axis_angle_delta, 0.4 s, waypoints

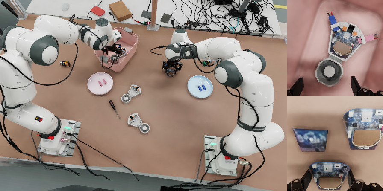R 528 -179 11, -24 0 -97, -2 -100 0, 70. L 596 269 75, 13 0 -99, -9 -100 -1, 88. Camera -184 -28 1122, 41 3 -91, 10 -99 2

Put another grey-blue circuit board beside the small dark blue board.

right position: 0.0 -0.1 0.0; rotation: 0.98 0.01 -0.21 0.2; gripper: 3.6
left position: 0.1 0.0 0.1; rotation: -0.47 -0.88 0.05 0.3; gripper: 8.9
